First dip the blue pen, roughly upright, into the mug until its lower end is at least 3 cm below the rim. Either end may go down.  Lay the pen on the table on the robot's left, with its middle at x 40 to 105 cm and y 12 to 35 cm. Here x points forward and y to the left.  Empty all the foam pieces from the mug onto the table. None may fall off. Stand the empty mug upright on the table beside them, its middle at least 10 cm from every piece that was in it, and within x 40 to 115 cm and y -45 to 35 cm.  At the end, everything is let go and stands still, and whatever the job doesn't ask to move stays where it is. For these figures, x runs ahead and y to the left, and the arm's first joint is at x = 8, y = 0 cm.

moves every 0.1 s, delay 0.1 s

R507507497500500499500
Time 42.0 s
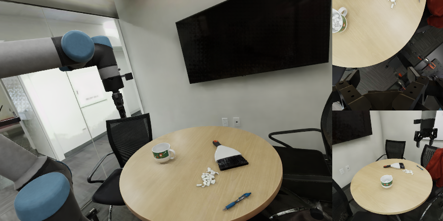C515 R448542407501600499530499404085

R514513494501500498500
R530530487502499495486
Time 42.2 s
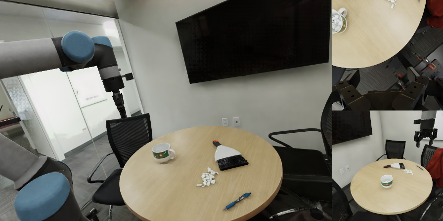C515 R450544406503600500530499404085

R542542482503498493486
R551553477503498491477
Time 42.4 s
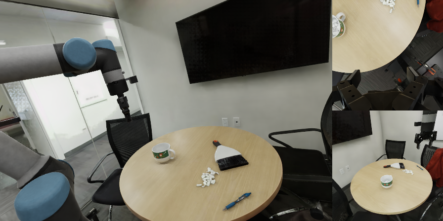C515 R455549404506600501530499405077

R553554476503498491488
R553556476503498491479
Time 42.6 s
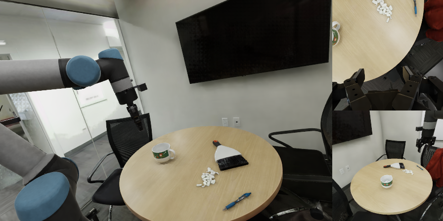C515 R465558400512599503531500405064

R553557477503498492488
R552557477503498492480
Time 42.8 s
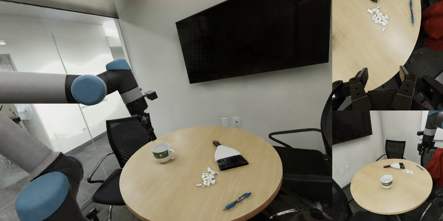C515 R475568396518598506533500406052

R552558477503498492490
R552558476504498492490
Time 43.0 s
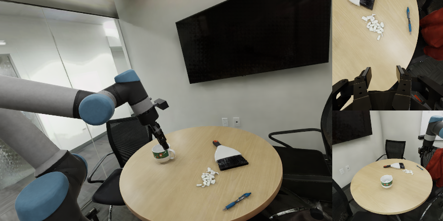C515 R485578392523597508534500406041

R551559477504498492500
R551559477504498492500
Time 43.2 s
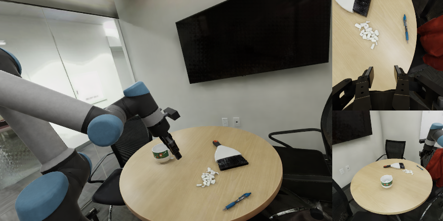C515 R495588388529595511535500406037

R550559478503498492500
R549560478503498492500
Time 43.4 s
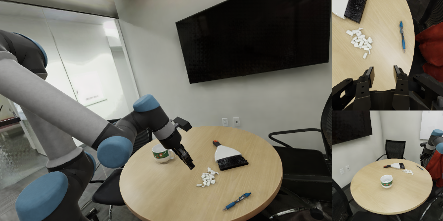C515 R508601383536592514537500407036

R548560478503498492500
R544561480503498493500
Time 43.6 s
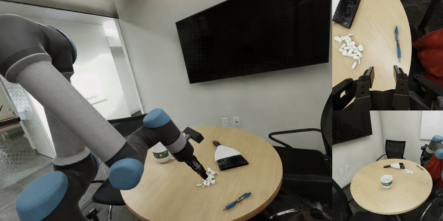C515 R517612379541590516538500407036

R541560481503498494500
R528547487502499496500
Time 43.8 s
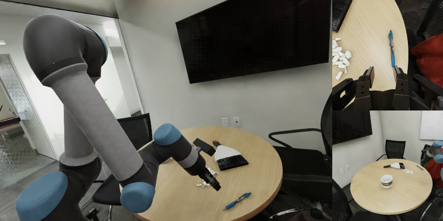C515 R524620377544588518539500408036

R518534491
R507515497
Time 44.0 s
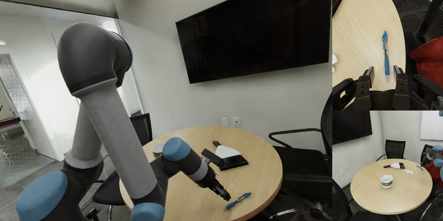C515 R530629374546587519539500408036

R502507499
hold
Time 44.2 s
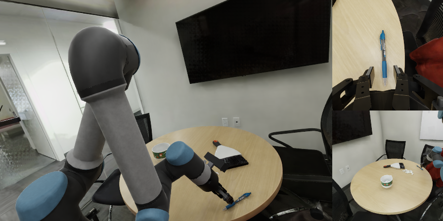C515 R531631374546587519539500408036

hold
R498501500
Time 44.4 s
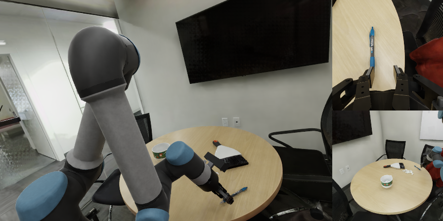C515 R531631374546587519539500408036

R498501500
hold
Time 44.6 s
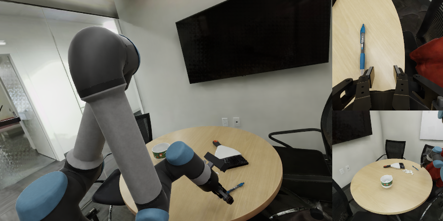C515 R530631374546587519539500408036

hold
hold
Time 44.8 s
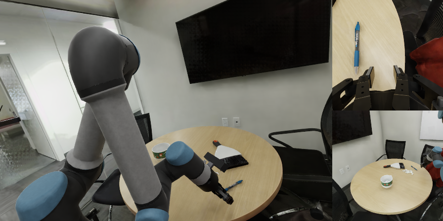C515 R530631374546587519539500408036

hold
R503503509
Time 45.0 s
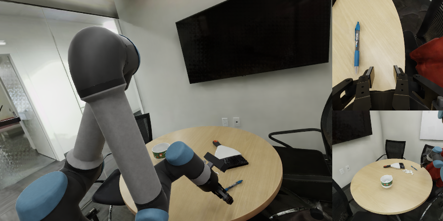C515 R530631374546587519539500408036

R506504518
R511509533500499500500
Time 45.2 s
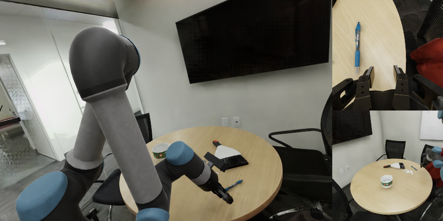C515 R531631375546587520539500408036

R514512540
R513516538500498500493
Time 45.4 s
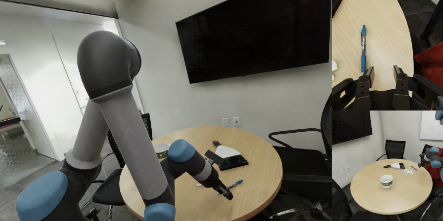C515 R533634384546587520540500408036

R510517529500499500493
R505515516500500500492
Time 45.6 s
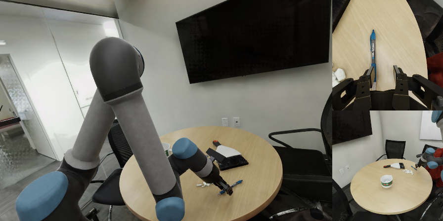C515 R535636389545587521541500409029

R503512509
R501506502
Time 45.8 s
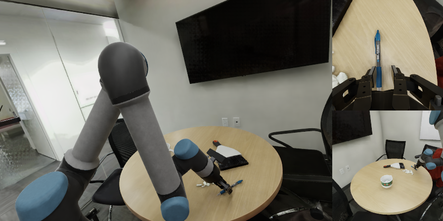C515 R536638391546587520540500409026

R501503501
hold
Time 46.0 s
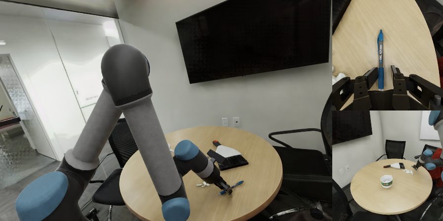C515 R536639392546587520540500409026

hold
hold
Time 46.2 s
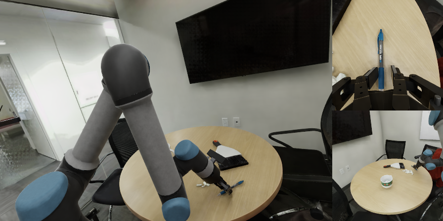C515 R536639392546587520540500409026

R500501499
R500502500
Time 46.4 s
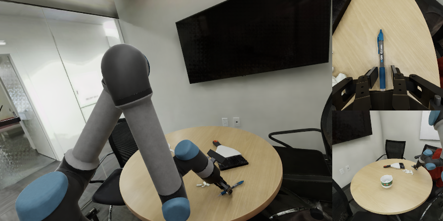C515 R536639392546587520540500409026

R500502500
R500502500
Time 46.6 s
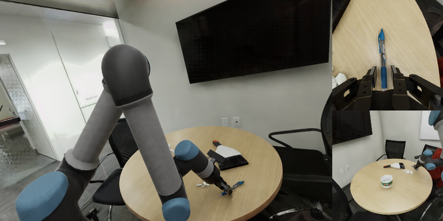C515 R536640392546587520540500409026

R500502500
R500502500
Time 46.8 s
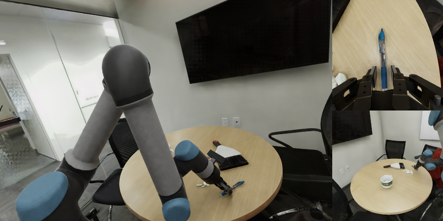C515 R536640392545587520540500409026

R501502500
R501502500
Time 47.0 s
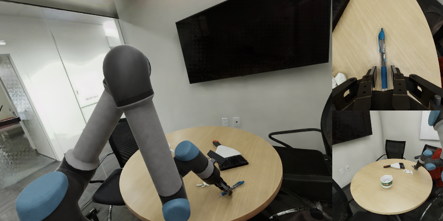C515 R536640392546587520540500409026

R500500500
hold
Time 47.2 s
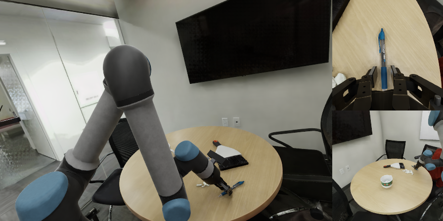C515 R536640392546587520540500409026

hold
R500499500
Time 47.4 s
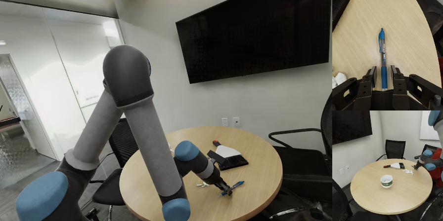C515 R536640392546587520540500409026

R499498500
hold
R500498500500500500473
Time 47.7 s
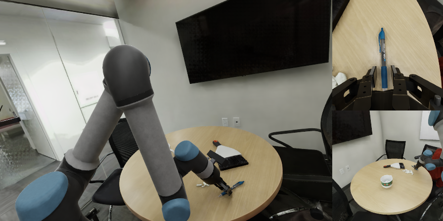C515 R536640392545587520540500409026

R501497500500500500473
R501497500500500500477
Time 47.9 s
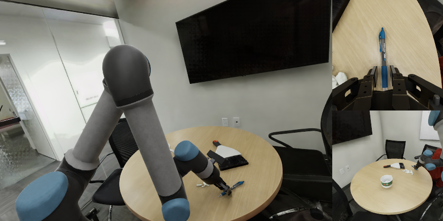C515 R535640392545587520540500409017

R500495500500500499490
R500495500500500499490
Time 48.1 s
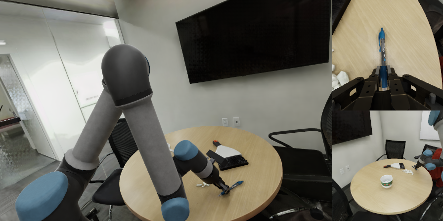C515 R535640392545587520540500409010

R499496500500500499490
R501497500
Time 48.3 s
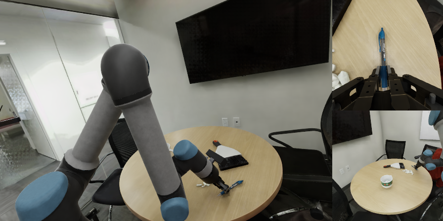C515 R535639392545587520541500409010

R501497500
R501498500
R501498500
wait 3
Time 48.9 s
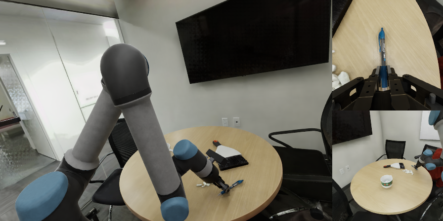C515 R535639392546587520540500409010

hold
R497491502500500501490
R494483505499500502490
R486464514498501507490
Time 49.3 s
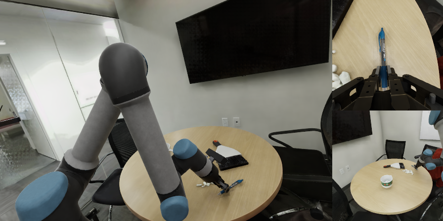C515 R534636393545587520540500409010

R479452521496501510490
R470444532495502516490
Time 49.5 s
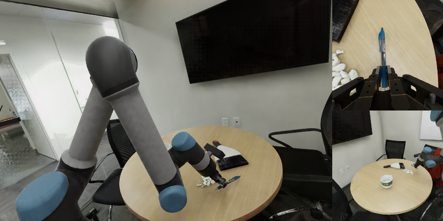C515 R532631395541589518540501408010

R465447537493502520490
R462451544493502523490
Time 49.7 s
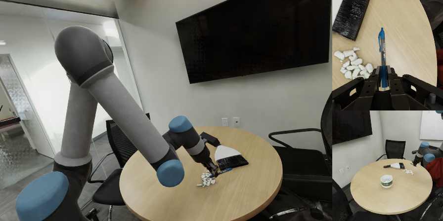C515 R524618403528595513538502408010

R461453546492502524490
R460459550492502525490
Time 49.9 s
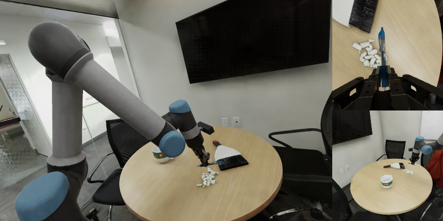C515 R519612409517598509537502407010

R459461552492502525490
R459465555492502526490
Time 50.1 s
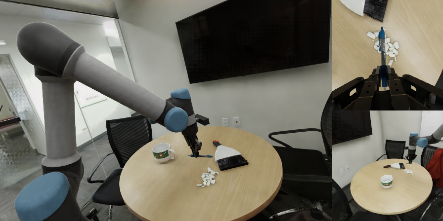C515 R511604418501600504535503407010

R460467556491503526490
R460473559491503528490
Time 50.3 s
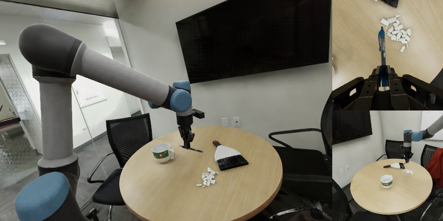C515 R503597427484599498534504406010

R460476560491503528490
R460482562491503530490
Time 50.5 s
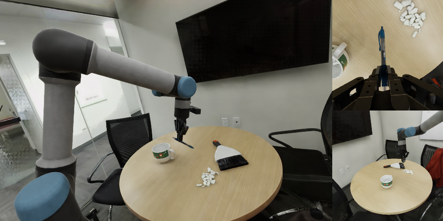C515 R494591441463592492530504405010

R460484563490503530490
R460490565490503531490
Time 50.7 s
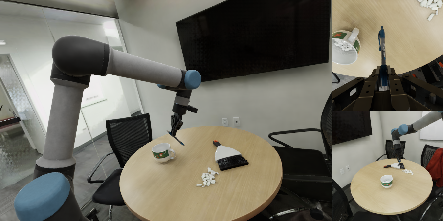C515 R488588449450586488529504404010

R460494565490502530490
R461503562491502527490
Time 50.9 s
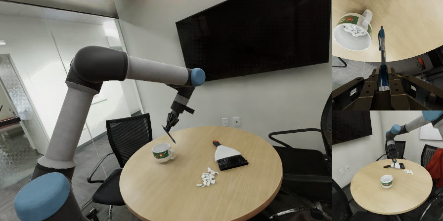C515 R479585464431570483526502403010

R462510558492502524490
R471513542494502516490
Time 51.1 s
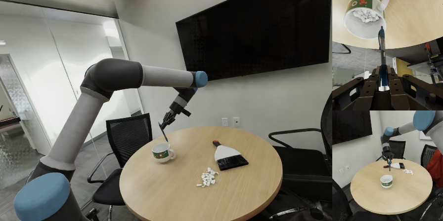C515 R474585472423561481525501403010

R479512528496501510490
R490508511498500504490
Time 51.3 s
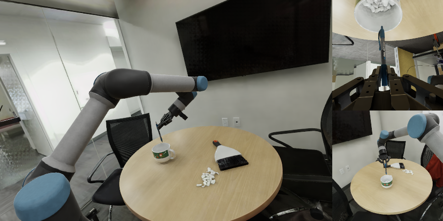C515 R468587481417552480524500403010

R495505505
R499503501
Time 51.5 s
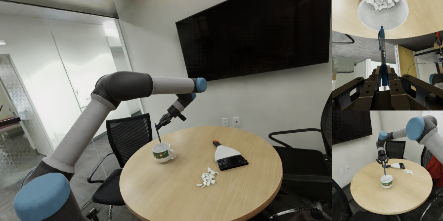C515 R467588482416550479524500403010

R500503501
R500504501
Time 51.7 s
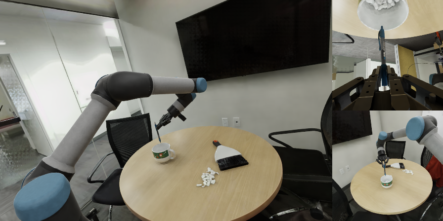C515 R467588482416550479524500403010

R500503500
hold
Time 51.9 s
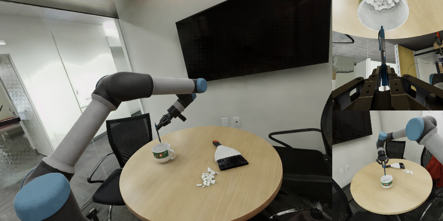C515 R467588482416550479524500403010

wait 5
R500506500
R500513500
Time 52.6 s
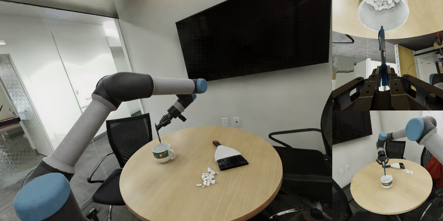C515 R467589482416550479524500403010

R500524500
R500531500
